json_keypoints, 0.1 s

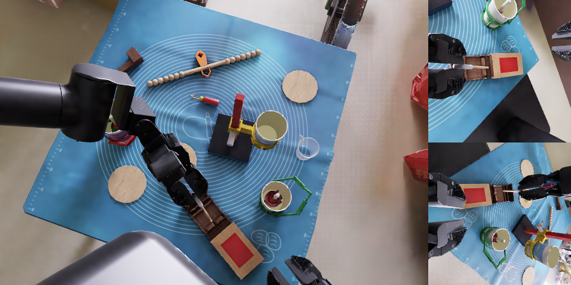R 199 -127 129, 38 55 -75, 83 -56 0, 21. L 259 105 76, -26 -57 -78, -86 51 -8, 8. Camera 165 10 941, 25 12 -96, 43 -90 0
{"right": {"points": [153.5, -193.2, 218.2, 181.7, -115.6, 128.8, 215.7, -138.8, 128.8]}, "left": {"points": [289.8, 172.6, 169.8, 247.0, 111.8, 74.6, 271.1, 97.6, 77.0]}}

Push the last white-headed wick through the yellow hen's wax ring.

{"right": {"points": [153.5, -193.1, 218.3, 181.3, -115.2, 128.8, 216.2, -139.1, 128.9]}, "left": {"points": [288.0, 167.3, 195.9, 260.5, 118.0, 89.5, 275.8, 105.6, 93.2]}}
